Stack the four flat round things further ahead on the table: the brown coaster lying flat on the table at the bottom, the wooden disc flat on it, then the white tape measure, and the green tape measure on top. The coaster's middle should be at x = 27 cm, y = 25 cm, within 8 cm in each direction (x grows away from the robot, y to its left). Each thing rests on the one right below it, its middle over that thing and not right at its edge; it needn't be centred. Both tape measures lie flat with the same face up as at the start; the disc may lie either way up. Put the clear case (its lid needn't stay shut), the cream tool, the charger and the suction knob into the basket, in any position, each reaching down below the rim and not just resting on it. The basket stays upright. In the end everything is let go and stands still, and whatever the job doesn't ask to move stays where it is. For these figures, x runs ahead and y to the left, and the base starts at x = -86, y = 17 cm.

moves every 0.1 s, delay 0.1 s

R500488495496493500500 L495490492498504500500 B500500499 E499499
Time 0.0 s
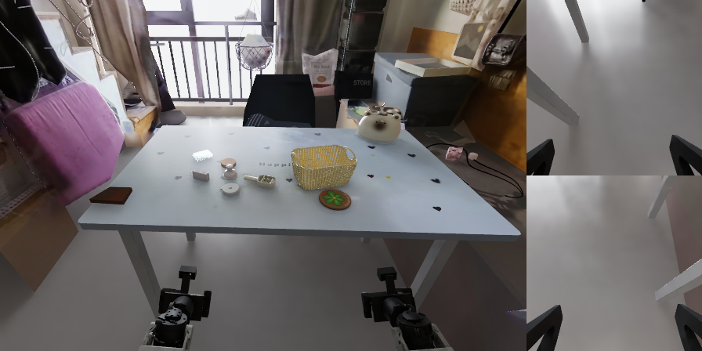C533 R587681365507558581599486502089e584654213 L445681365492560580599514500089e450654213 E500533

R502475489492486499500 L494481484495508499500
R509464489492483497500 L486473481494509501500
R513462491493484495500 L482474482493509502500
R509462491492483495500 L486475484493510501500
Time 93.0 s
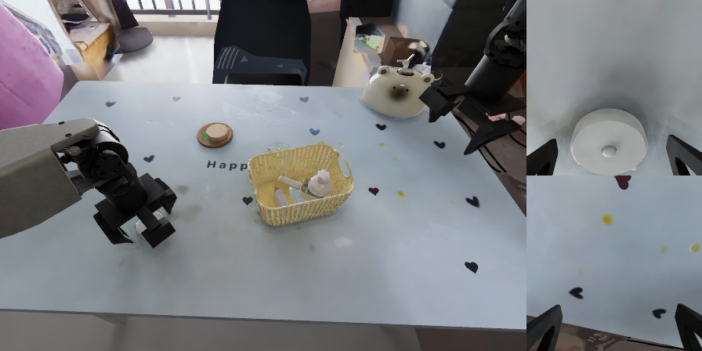C552 R592586340499600500472500596089e664552262 L446621311500600500430500428084e364557240 E500551

L499509499
L499510497
L499505499499499500460
L499501500500499501460
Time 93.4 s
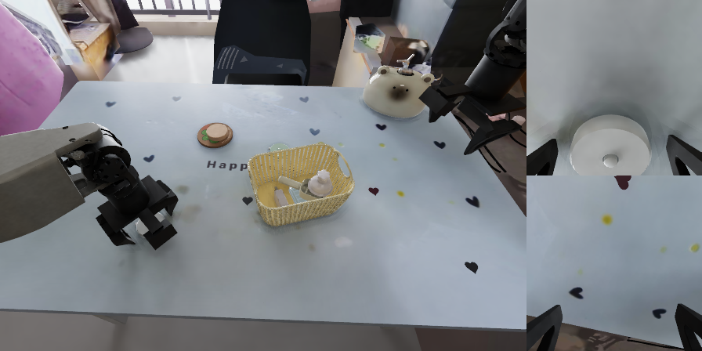C552 R592586340499600500472500596089e664552262 L445624311500600499431500428070e364559240 E500551

L499501501500500501465
L500501501500500500481
L500501501500500500481
L499501500500500500481
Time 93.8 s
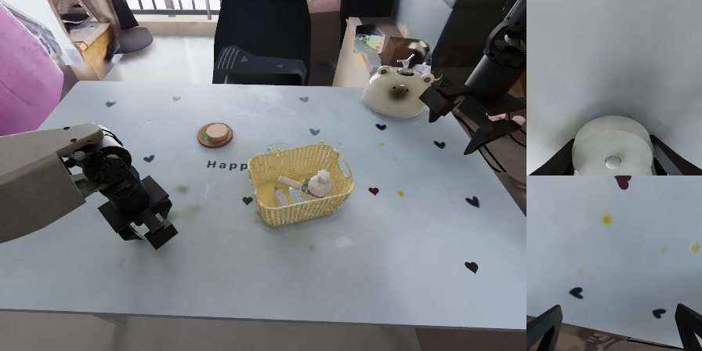C552 R592586340499600500472500596089e664552262 L445623311500600500431500428055e364558240 E500551

L499495500
L499488500
L499469501
L499453502
L499464504
L500487504
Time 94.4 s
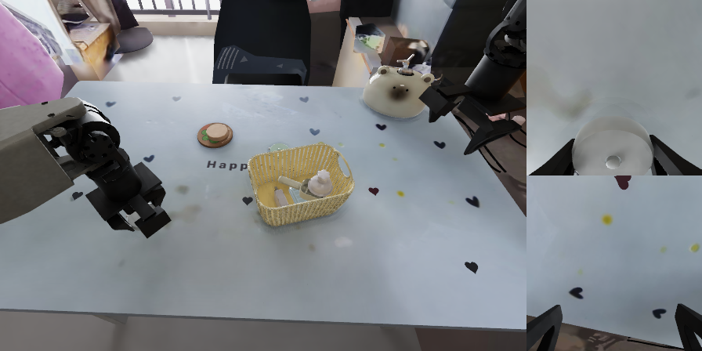C552 R592586340499600500472500596089e664552262 L445609312500600501431501427055e364556240 E500551

L500502499
L499503498
hold
hold
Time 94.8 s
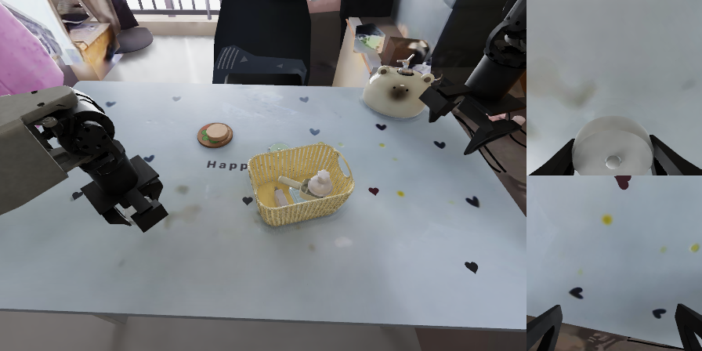C552 R592586340499600500472500596089e664552262 L445610312500600499431500427055e364556241 E500551

hold
L505498514
L510496528
L515494537
L517494536
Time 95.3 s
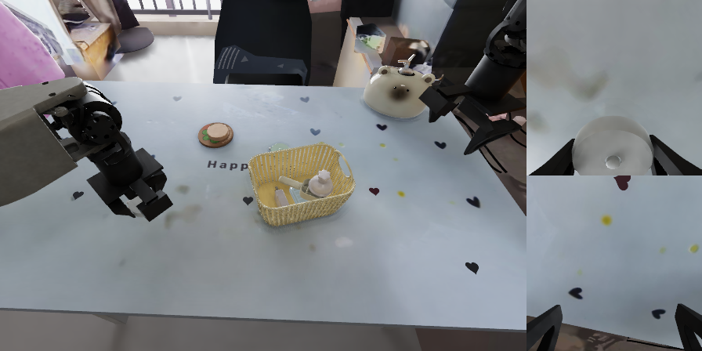C552 R592586340499600500472500596089e664552262 L447610319500600499432499427055e367556248 E500551

L516493536
L515493536
L515495536
L516496536e519492532
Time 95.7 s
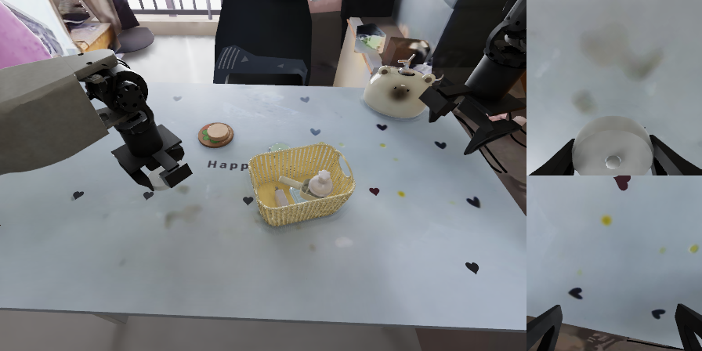C552 R592586340499600500472500596089e664552262 L453608333500600499431499427055e373556261 E500551

L516497536e519490532
L515493538
L516493539
L516496537
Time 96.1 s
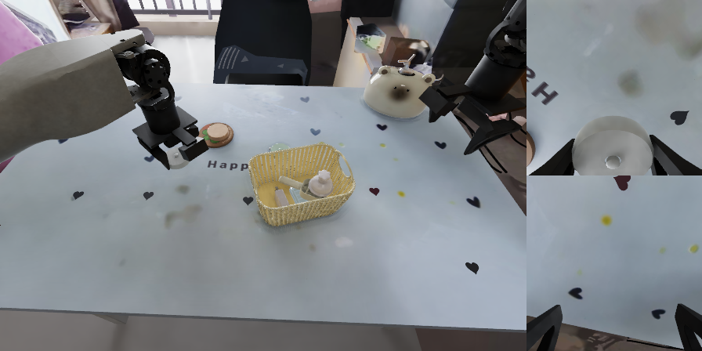C552 R592586340499600500472500596089e664552262 L458607347500600499431499427055e380554272 E500551

L516499536
L516499536
L516498536
L517499536
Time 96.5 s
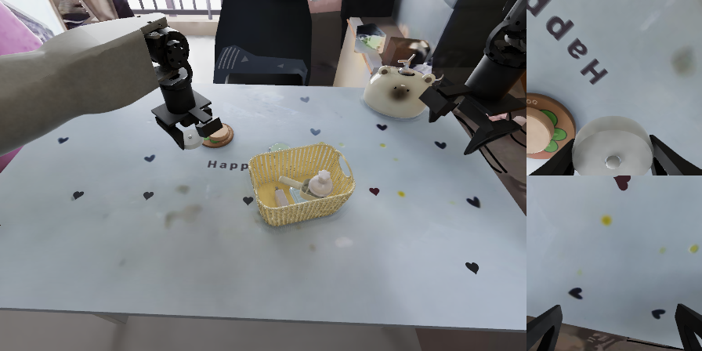C552 R592586340499600500472500596089e664552262 L463607361500600499431499427055e389554282 E500551

L517500536e527494526
L516500536e528494525
L514507532
L513518528
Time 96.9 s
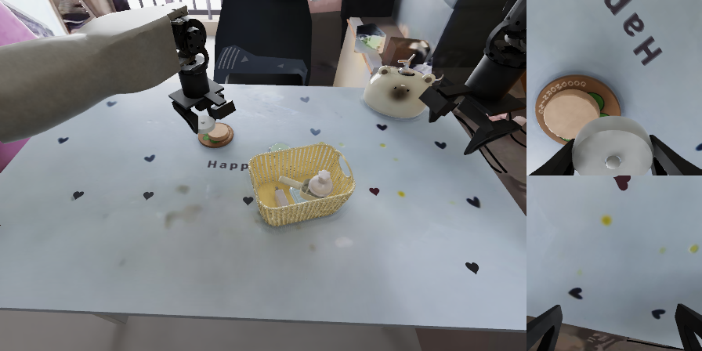C552 R592586340499600500472500596089e664552262 L468608375500600499431500427055e399554291 E500551

L511522521
L505522510
L502520502
L500513501
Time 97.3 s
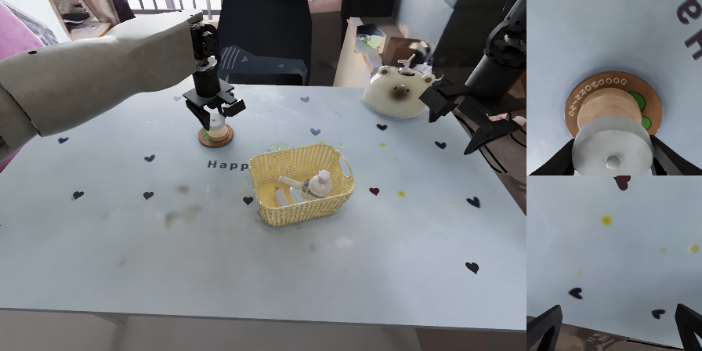C552 R592586340499600500472500596089e664552262 L472615380501600499431500428055e405556295 E500551

L498508501
L499504501500500501527
L500501501501500501527
L499501501501500500521
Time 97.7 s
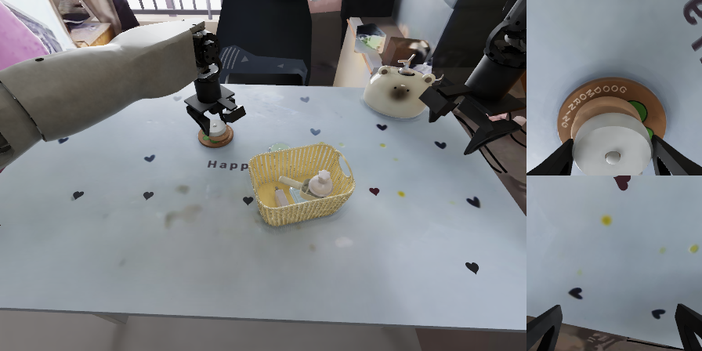C552 R592586340499600500472500596089e664552262 L471617381500600499431499428076e405557295 E500551

hold
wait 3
L500495500
L500489500
L500466500
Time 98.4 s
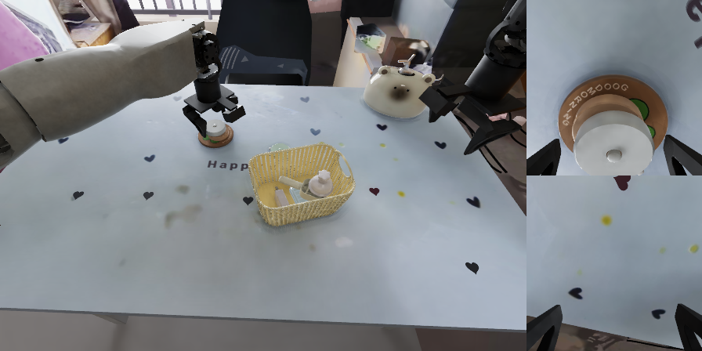C552 R592586340499600500472500596089e664552262 L471617381500600500431500428079e405556295 E500551

L500446501
L502455504
L502477505
L500498500
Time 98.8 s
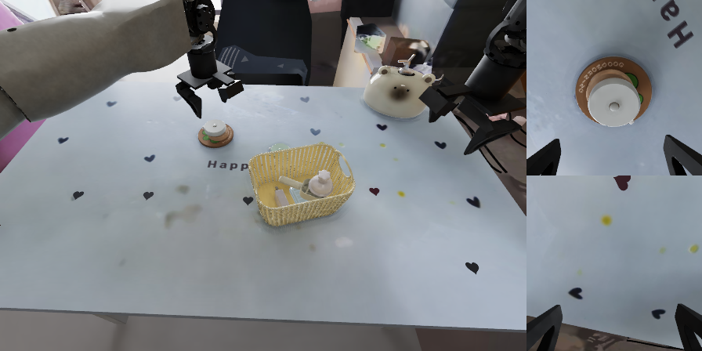C552 R592586340499600500472500596089e664552262 L471599382501600502431502428079e404551295 E500551

L499509496
L500505498
L501500499
hold
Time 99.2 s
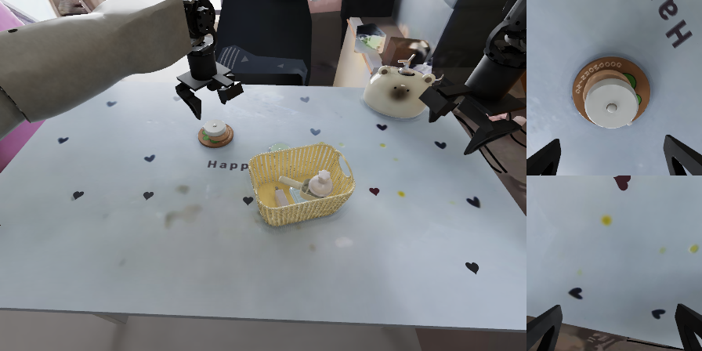C552 R592586340499600500472500596089e664552262 L471603381499600500431500428079e405551296 E500551

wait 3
L515500494498500498500
L529502489496500496500
L536503486495500495500
L526505490496501498500
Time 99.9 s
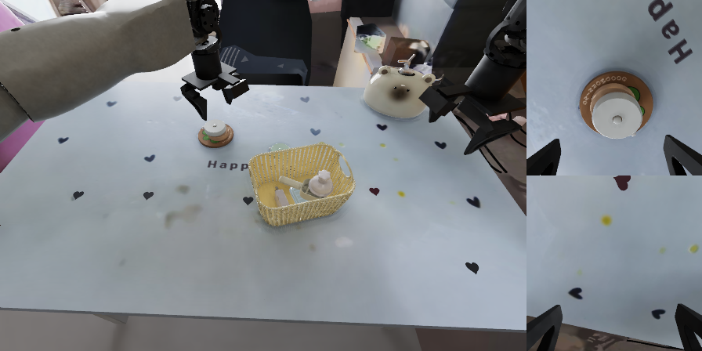C552 R592586340499600500472500596089e664552262 L478602378505600497432501427079e406552297 E500551

L525505490496501498500
L529504489496500496500e510497506
L535504486495500495500e512497507
L521503492498500498500
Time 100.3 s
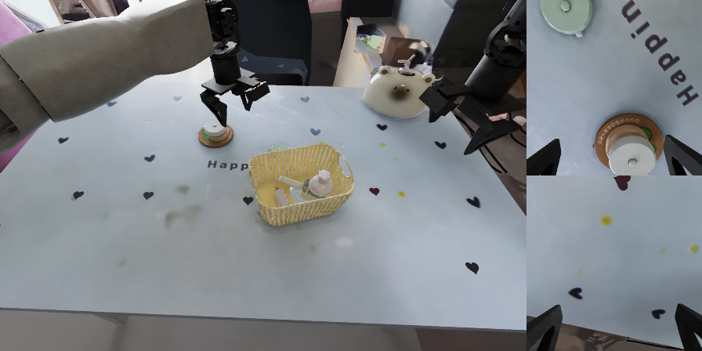C552 R592586340499600500472500596089e664552262 L489605373510599490432499427079e410552299 E500551

L525500492498501497500
L531500489496500496500
L535503487495500495500
L524505491497501497500
